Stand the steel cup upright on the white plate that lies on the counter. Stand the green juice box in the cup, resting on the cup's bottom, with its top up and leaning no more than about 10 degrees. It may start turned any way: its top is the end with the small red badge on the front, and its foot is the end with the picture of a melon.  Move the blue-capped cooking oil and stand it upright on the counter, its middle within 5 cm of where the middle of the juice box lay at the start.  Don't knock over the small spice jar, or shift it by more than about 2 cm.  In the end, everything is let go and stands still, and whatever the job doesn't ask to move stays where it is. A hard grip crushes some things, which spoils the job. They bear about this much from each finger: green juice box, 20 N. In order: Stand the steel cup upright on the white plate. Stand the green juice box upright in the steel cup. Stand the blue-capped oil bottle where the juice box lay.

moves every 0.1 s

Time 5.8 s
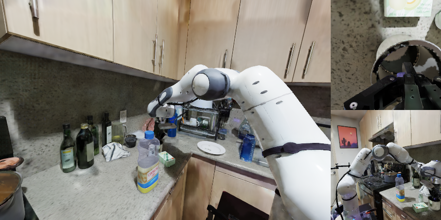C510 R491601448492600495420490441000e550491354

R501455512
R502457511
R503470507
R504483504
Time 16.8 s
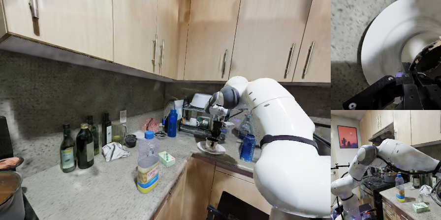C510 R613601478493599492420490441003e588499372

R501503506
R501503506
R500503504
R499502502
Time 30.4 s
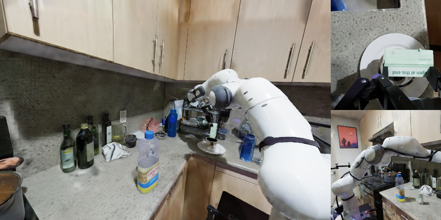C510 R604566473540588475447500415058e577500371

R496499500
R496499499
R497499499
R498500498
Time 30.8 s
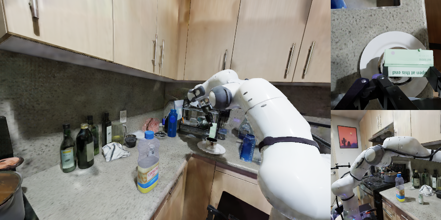C510 R603566474538589475447500415058e577500372

R499500498
R500500498
R500500498
R500500498
R500500498
R500507498
R500514498
R500519498
R500523500
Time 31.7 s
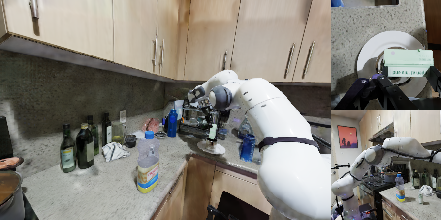C510 R603568473538589474447498415058e577500372

R500524502
R500524503
R500527503
R500531503503501499500
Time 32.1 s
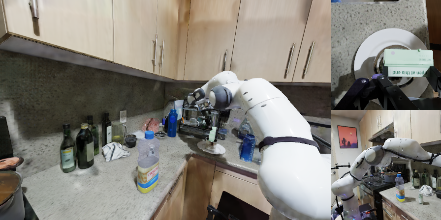C510 R603574473537589474448497415058e577501372

R500537504502502498500
R500542503502502498500
R500541504502502498500
R500538504502501498500
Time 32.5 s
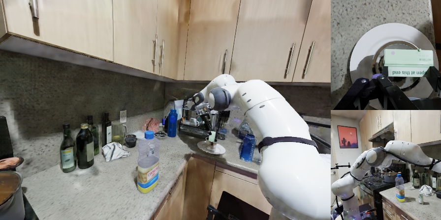C510 R603585472538589473447497415058e576502373

R500530504502501498500
R500524504503501498500
R501517504503501498500
R501514504503501498500
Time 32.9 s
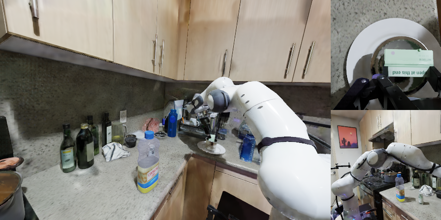C510 R602591473538588473447497415058e576504374

R501510503503501498500
R500508503503501498500
R500506503502501498500
R500506503
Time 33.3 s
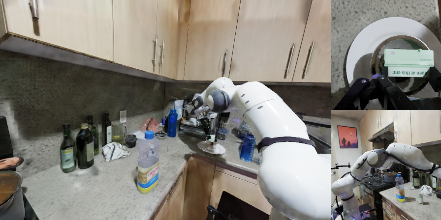C510 R603592473538589474447497415058e576504374

R501505503
R501505503
R501505503
R501505502
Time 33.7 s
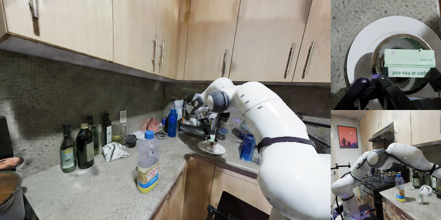C510 R602593473538589474446499416058e576504374

R501503501
R502501500
R503499500
R503498500
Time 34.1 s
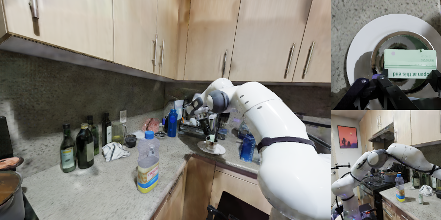C510 R602594473538589475446499416058e575505374

R503498500
R503498500
R502498500
R501498500
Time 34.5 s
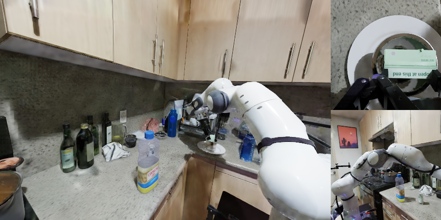C510 R603593473539588475446500416058e575505374

hold
hold
hold
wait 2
R500499500500500501521
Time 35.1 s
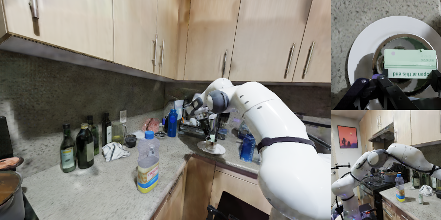C510 R603593473540588475446500416059e575505374

R500499500500500501521
R500499500500500501519
R500499500500500501510
R500489500
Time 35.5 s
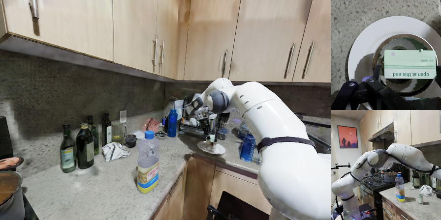C510 R603593473540588475446500416079e575504374

R500480500
R499466500
R498456498500500501500
R492453491502501503500
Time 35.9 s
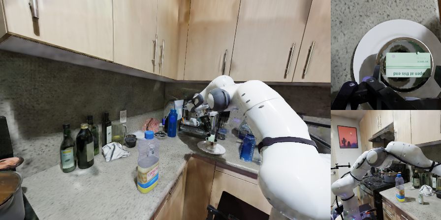C510 R603585474539589477446502416079e576501372

R486455484504502505500
R470460468507503508495
R456465452510505510495
R442470439512507513495
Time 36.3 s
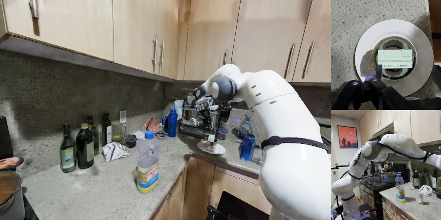C510 R596573470535592484444506417074e576490363

R434473428513508515500
R431475421513508516500
R430477418513508516500
R431477418513508516500
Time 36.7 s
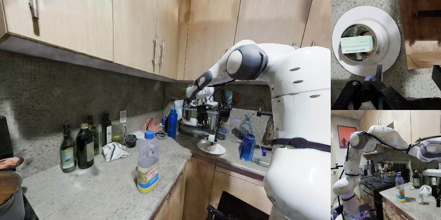C510 R577565453523597494438510422074e578473341

R432477420513508516500
R434475422512508516500
R436474424512508516500
R437472426512508516500
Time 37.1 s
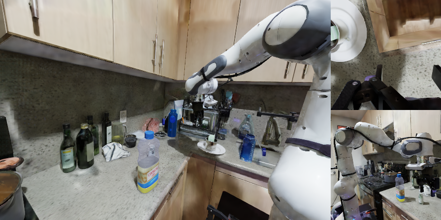C510 R557557434510599506432511428074e585464318

R438471427512508515500
R438470428511508515500
R439469430510508515500
R440470431510507514500
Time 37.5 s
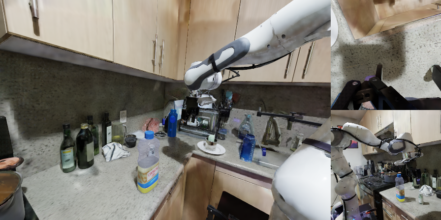C510 R538549415498599516426510434074e594463299

R441470433509507514500
R440472433509507513500
R440473434508507513500
R440476435507506512500
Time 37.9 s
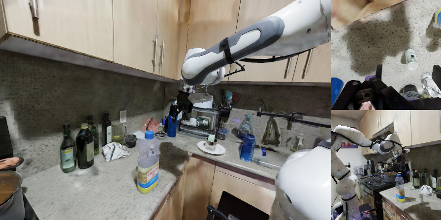C510 R519541396488596526422507438074e601466285

R440478435506506512500
R440483436505506511500
R439487437505505510500
R445493444504504508500
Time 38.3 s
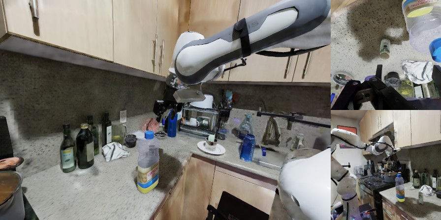C510 R500536377481592533419504442074e604469278

R451497451502504507500
R464500464501503505500
R473501475500503504500
R483501486499502503500
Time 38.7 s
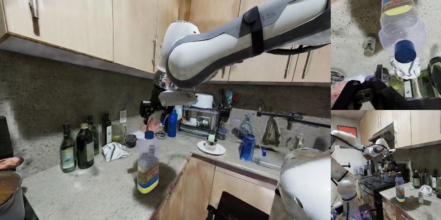C510 R490536366478590537418503443074e604469275

R489500492498502502500
R493500496498501502500
R493500496498501502500
R494500496
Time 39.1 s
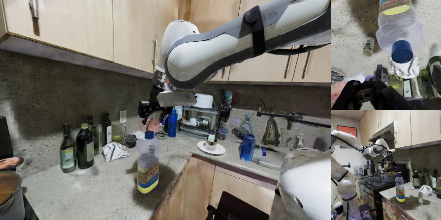C510 R489536365477590537417502444074e604470275

R494500496
R495500497
R496499499
R497499500
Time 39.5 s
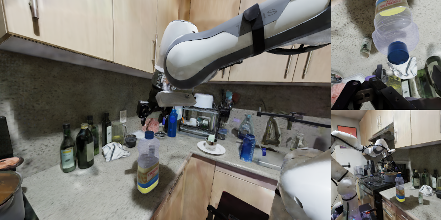C510 R488536364476590536417500444074e604469275

R498499501
R499498502
R500498502
R500498502
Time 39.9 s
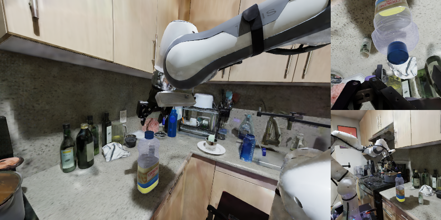C510 R488536364476590536417500444074e604469275

R499498501
hold
hold
hold
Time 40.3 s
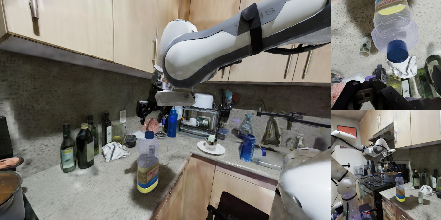C510 R487536364476590536417500444074e603469275

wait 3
R502508503
R502515505
R500526510
R498535513
R496538514
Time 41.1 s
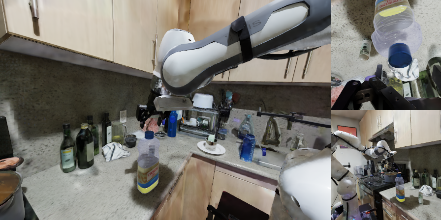C510 R487542367477591535417499445074e600468278

R495536513
R496529510
R497523508
R499516507
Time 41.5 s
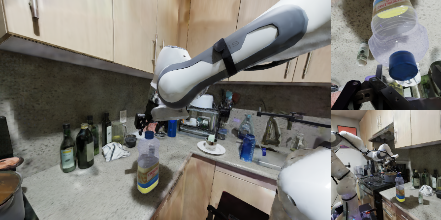C510 R485550370476591533417498445074e596466282

R501513506
R502509504503499499460
R503506503503499499460
R504504502503499499460
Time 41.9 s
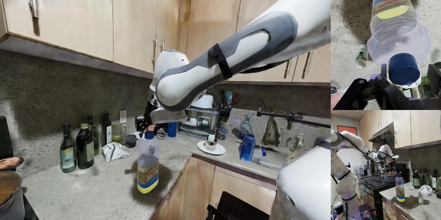C510 R484552370476592533417498445058e594465283

R504503502503499500460
R504503502503499500460
R504503502503499500460
R504495502503500499460
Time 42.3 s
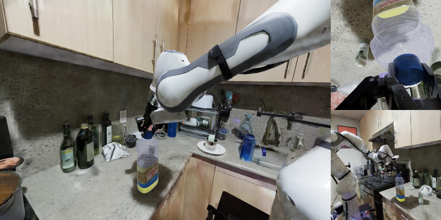C510 R484552371476591534417499444042e594465283

R504487501502500499460
R504478500501500499460
R504469499
R504471499
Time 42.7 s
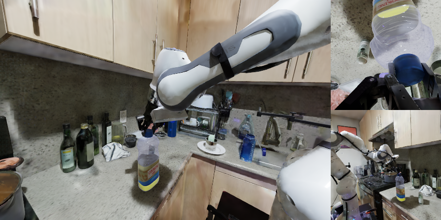C510 R484549371477591535417500444042e595466282

R503476499
R503483499
R502488499
R502489499
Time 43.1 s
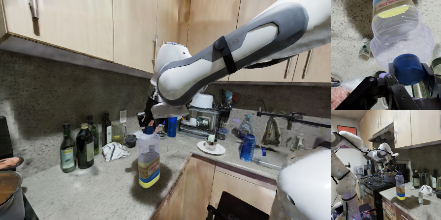C510 R485546371477591536417500445042e596466281

R501490499
R500493498
R500496498
hold
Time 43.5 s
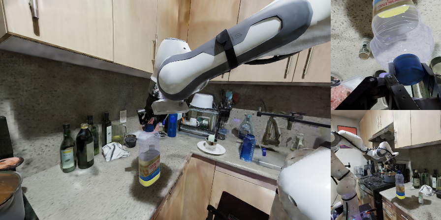C510 R485544371477591535417500444042e597466281

hold
hold
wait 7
R503500509
R506499517
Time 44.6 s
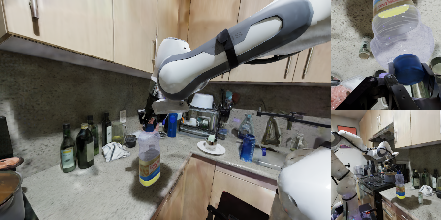C510 R486543371477591535417500444042e597466281

R516500531
R524501543
R534505553
R540508558
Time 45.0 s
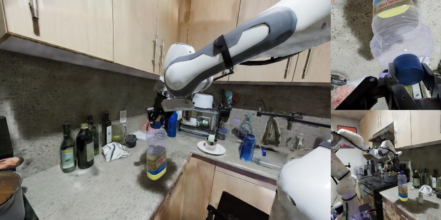C510 R494543383478591534417500444042e598466284

R542511560
R543512560
R539509561
R534505563
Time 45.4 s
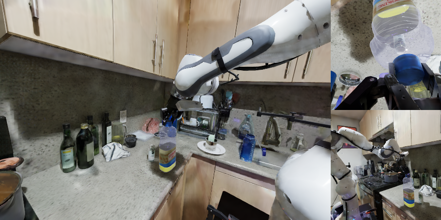C510 R508546400478592533417500444042e597465289

R521498562
R508492563
R494493555
R486497547
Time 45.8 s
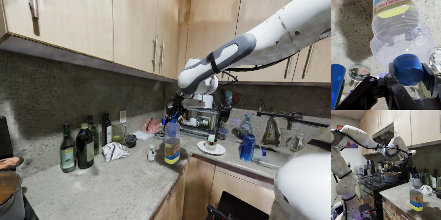C510 R514544416477591534417500444042e594463296

R484508533
R485516523
R489517515
R492516511
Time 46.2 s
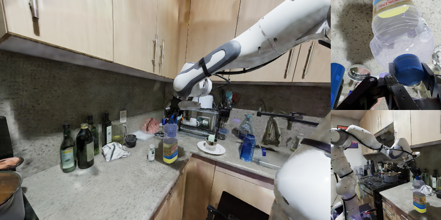C510 R512548421478592534417501444042e590463302

R494512508
R495510507502501502490
R496508505502501502490
R497508504
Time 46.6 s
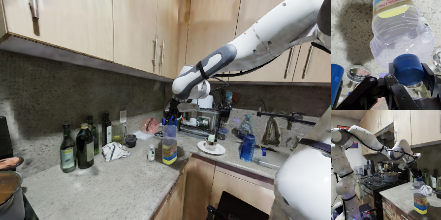C510 R511551422478592534417501444042e588462305

R497506503
R498505503
R498504503
R498503502
R498503502
